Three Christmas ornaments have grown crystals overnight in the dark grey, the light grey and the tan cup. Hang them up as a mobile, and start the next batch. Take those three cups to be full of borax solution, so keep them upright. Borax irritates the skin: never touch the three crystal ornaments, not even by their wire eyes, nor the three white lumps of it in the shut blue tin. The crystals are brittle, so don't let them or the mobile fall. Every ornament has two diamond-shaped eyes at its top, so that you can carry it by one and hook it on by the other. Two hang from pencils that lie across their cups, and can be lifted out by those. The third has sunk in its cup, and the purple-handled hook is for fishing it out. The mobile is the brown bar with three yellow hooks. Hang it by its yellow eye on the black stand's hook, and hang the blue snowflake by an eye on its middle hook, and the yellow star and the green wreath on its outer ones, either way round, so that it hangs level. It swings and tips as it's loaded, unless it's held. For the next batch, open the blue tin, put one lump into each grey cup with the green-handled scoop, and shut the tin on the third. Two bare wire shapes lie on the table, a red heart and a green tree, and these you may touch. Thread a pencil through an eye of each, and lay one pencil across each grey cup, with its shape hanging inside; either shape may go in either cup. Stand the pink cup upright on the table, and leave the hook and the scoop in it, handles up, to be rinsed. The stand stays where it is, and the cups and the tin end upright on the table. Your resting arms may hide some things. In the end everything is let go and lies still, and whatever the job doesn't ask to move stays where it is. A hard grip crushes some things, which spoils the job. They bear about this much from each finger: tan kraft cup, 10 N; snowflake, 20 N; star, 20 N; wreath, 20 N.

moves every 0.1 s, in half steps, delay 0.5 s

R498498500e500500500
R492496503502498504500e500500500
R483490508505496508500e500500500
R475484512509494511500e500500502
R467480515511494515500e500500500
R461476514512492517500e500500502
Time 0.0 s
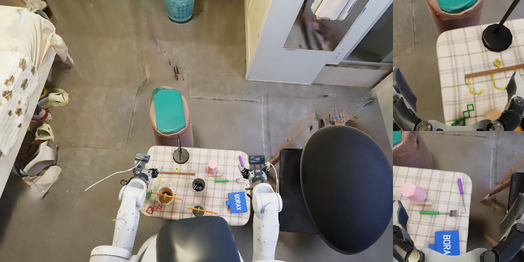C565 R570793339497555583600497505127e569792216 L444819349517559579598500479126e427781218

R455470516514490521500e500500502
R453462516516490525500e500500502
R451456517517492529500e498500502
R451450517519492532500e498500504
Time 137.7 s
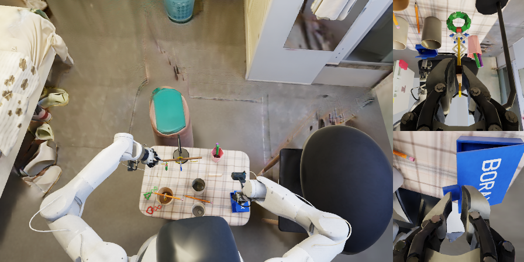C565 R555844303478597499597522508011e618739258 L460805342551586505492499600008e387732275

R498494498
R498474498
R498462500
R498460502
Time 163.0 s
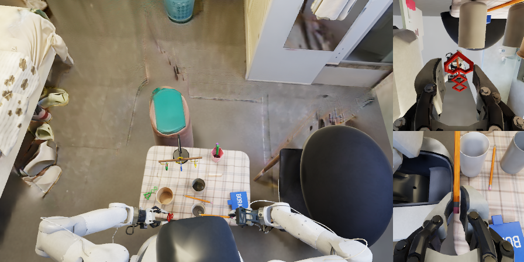C565 R540823280413549504505502600007e629732236 L473836280593537501498503600037e380744255

R489504491 L528492499501502490490
R491504493 L522494498501502490490
R495502494500498498494 L514498499501500494490
R495502494 L512498499502500496490
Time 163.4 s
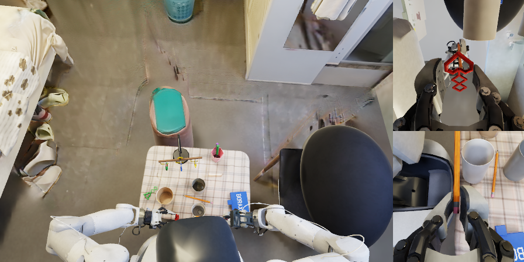C565 R534824278413549504504500600007e628733238 L482833278597523498502501600037e385751256

R494500497 L514496499
R492500497 L516494500502502496490
R494500497 L516494500501502494490
R494500499 L512496501501502494490
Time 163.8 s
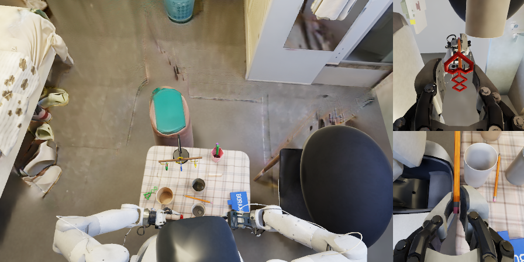C565 R531824277413549503504500600007e627734239 L488832277599516496504500600037e388755257

L506498501
hold
R504502498
R504502498
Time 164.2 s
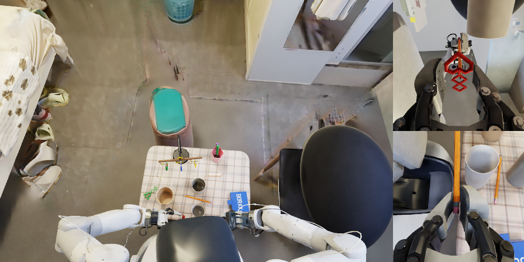C565 R529824277413549503503500600007e627734240 L491831277599513496504499600037e390756257

hold
hold
hold
hold
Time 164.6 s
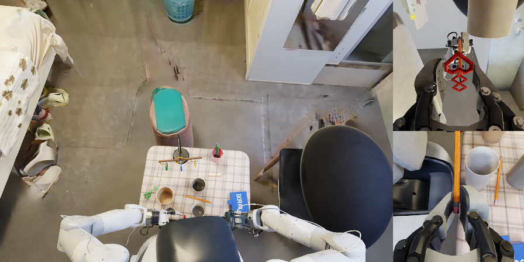C565 R529824277413549503503500600007e627734241 L492831277599511495505499600037e391757257

R496500500
R494498501
R490498499
R486496501
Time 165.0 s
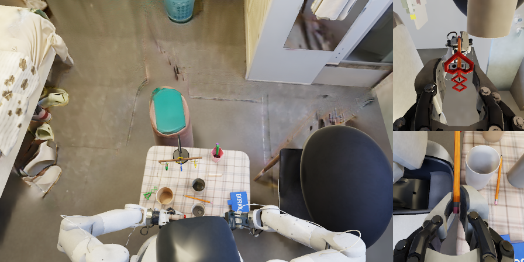C565 R529824277413549503503500600007e627734241 L492831277599511495505499600037e391757258

R480496502
R478496500
R476498498
R476498500
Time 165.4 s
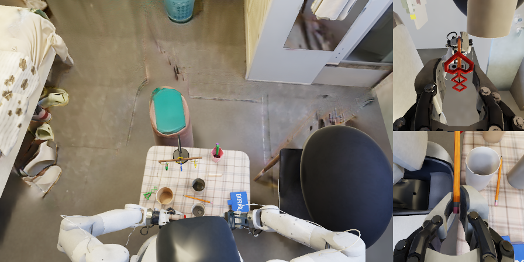C565 R528824277413549503503500600007e627734242 L492831277599511495505499600037e391757258

R472496501
R470496501
R468496499
R472496499
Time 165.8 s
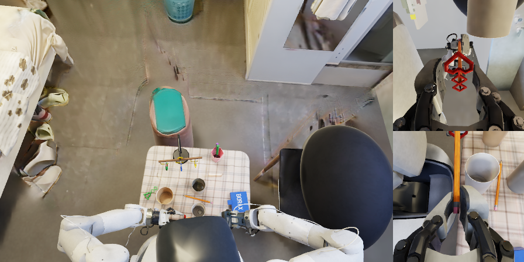C565 R524823277413549503503500600007e626734244 L492831277599511495505499600037e391757258

R478496498
R482498500
R484498500
R484498500
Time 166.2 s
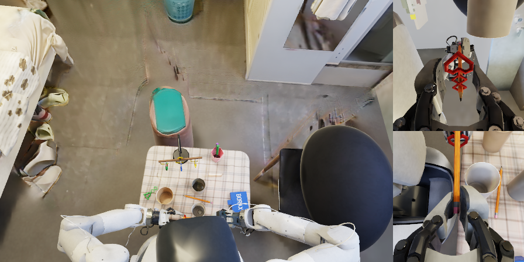C565 R519822278413549503503500600007e625735247 L492831277599511495505499600037e391757258

R486498499
R488498499
R490500499
R494500501
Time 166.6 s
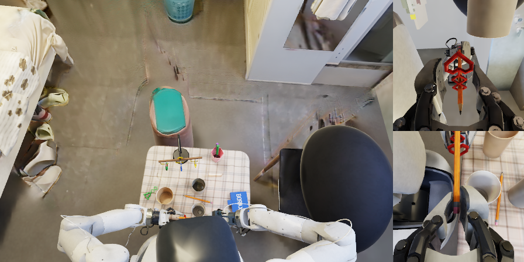C565 R514822278413549503503500600007e623736250 L492831277599511495505499600037e391757258

hold
hold
hold
L500500500500500500522
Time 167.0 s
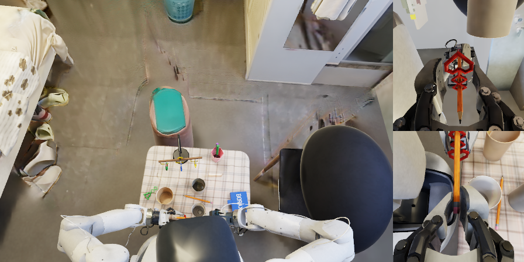C565 R512821278413549503503500600007e622737252 L492831277599511495505499600037e391757258

L500500500500500500522
L500500500500500500518
hold
hold
hold
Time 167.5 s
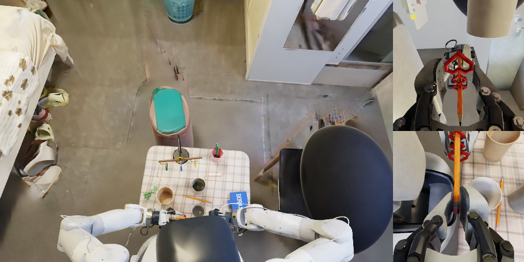C565 R511821278413549503503500600007e622737252 L492831277599511495505499600038e391757258

hold
L490500501
L482498500
L460498504498498502500
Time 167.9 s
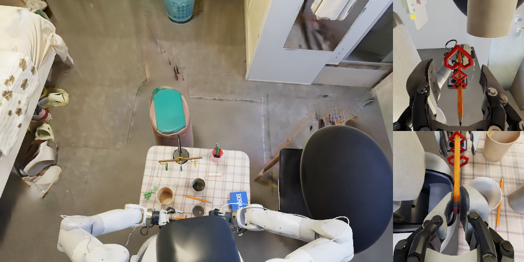C565 R511821278413549503503500600007e622737252 L492831277599511495505499600057e391757258

L444496507
L433498514495494509500
L430500523493490515500
L452498519495492511500
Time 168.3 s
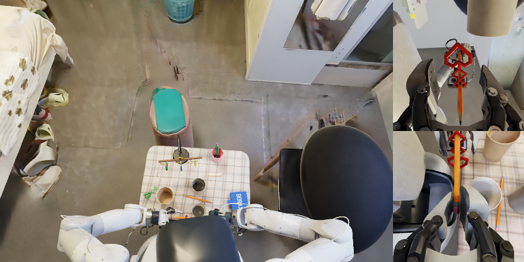C565 R511821278413549503503500600007e622737252 L491830277599511495505498600057e390756257

L456498524493488513500
R502500500 L447502533488484519500
L454500528491488515500
R504498500 L457498530491486515500e478474478
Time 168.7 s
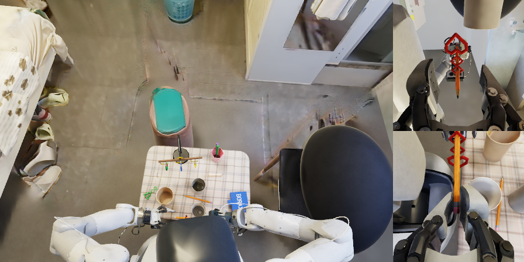C565 R511821278413549503503500600007e622737252 L480830278599515498502502600057e386752256

R506496499 L447504535486480521500e473466474
R512492501 L439506538484478526500
R516490500 L445508535482480524500
R519488508 L451508535484480524500
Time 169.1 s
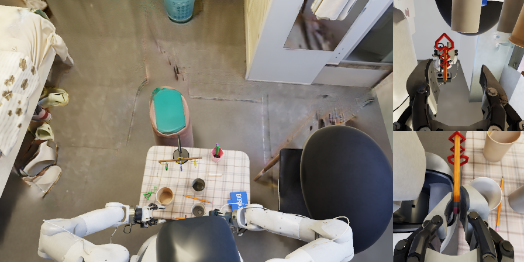C565 R511821278413549503503500600007e622737252 L469831283597526505493508599057e380745253

R519484512 L453510537486478525500
R520482524 L459512534484478526500
R519480530 L463514534484480526500
R516478545502502498494 L469516533486480523500
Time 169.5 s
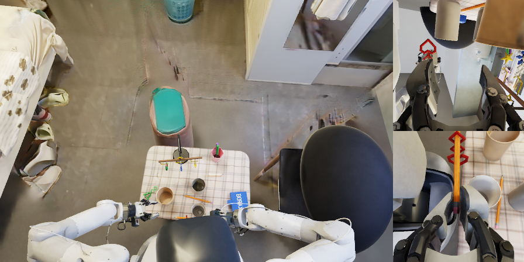C565 R513821278413549503503500600007e623736250 L459833290590542514477517596057e375738249

R513478553 L471516533486480523500
R512478559502502496493 L475518528484480526500
R512480559 L477518530484480526500
R512482561502502496494 L483518528486480523500
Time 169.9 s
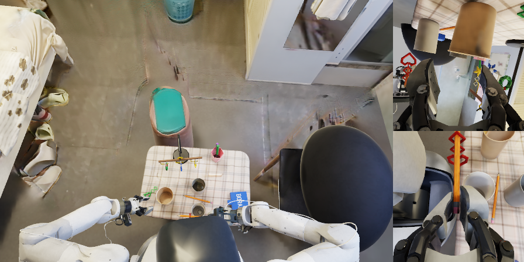C565 R517818280413549502502501600007e624734248 L449837297577561521458522588057e373733248

R514486561 L488518525486480523500
R514488561502502496494 L492516521484482524500
R516492561501502494494 L492514523486482523500
R516500561501502494493 L494512523486480525500e515528513
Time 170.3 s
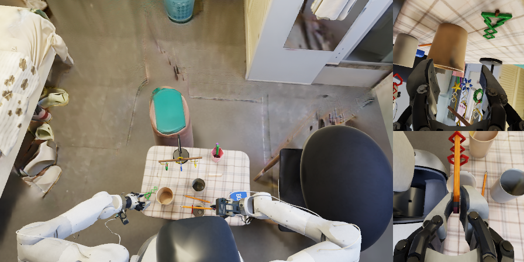C565 R519814290414551503504501600007e624732250 L442843303560577523441523577057e373732249

R516506559499504494494e488506521 L496510516486480523500e517530512
R512504537e493508511 L505504510493488511500
R509506529500502496494 L502504504491490513500
R507510529 L496506504490486517500
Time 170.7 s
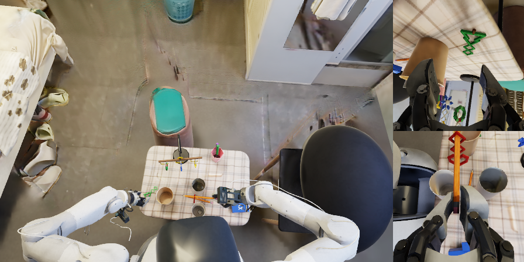C565 R522811302415553504505501600007e622730254 L437848307540589521426518565057e374734252

R507508531 L503502510491488515500
R506506526500502498494 L501502506493490513500
R504506520 L505500506495490511500e514522503
R503506516500500496494 L504500502495492509500e512524501
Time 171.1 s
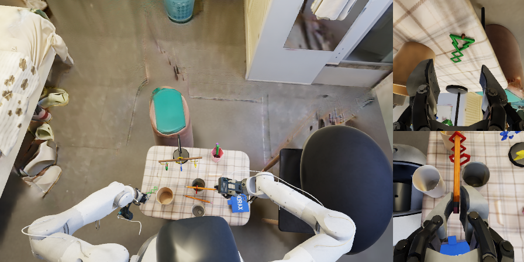C565 R524812311418556505507501600007e620731258 L436850309524596517417511554057e377738255

R503506516 L504502502495492507500
R503502512 L500502502497494506500
R501502512 L502500502496496504500
R501504512500502500494 L502500502496496504500
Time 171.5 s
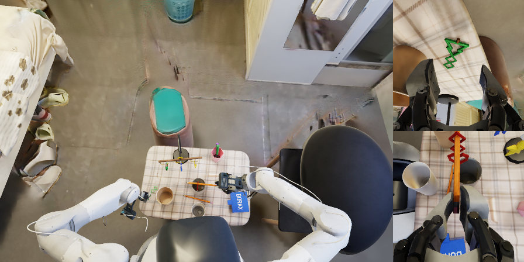C565 R526813317419558505508501600007e618731261 L435851310512599513412505547057e380742258

R501504512 L500500502496496504500
R501502506
Le501508494
Le501508494
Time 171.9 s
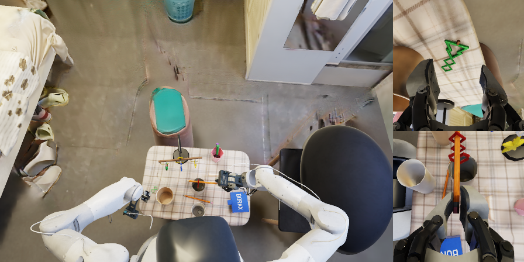C565 R526814319420559505508502600007e617731263 L435851310506599509409502542057e382745259

hold
hold
hold
hold
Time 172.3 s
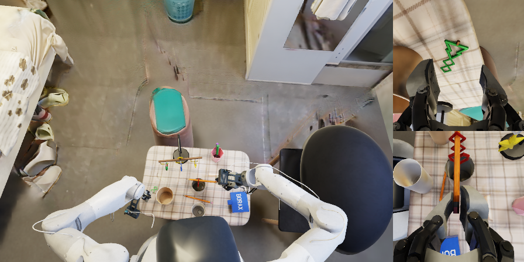C565 R527815321420560506508502600007e616732264 L435851311504600508408500540057e383746260

hold
hold
hold
R502504500
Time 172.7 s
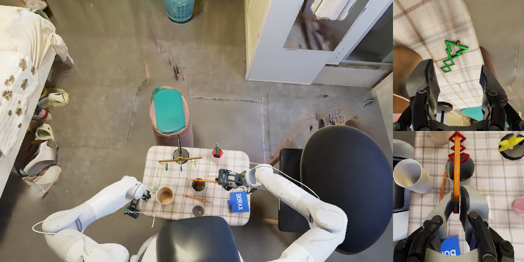C565 R526815321420559506508502600007e616732264 L436851310504600508408501540057e383746259

R502508500
R504522500
R506532499
R506544497500500496493
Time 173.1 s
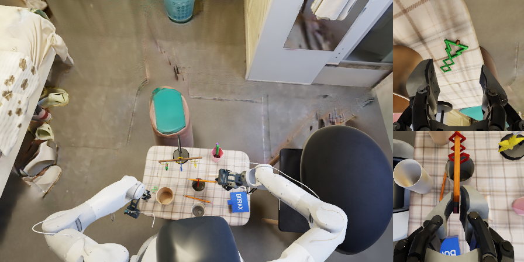C565 R526815321420559506508502600007e616732264 L436851310504600508408501540057e383746259

R504552498
R500554498
R500550498
R500540498
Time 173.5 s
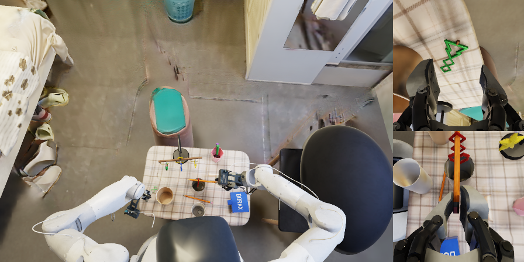C565 R527817321419559506508501600007e615733265 L436851310504600508408501540057e383746259

R502532498
R502526500
R502522498
R502520498
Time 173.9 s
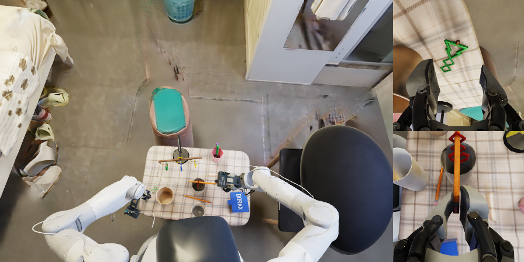C565 R526827321420560506508501600007e613737267 L436851310504600508408500540057e383746259

R502520498
R502512500
R502512500
R502514500
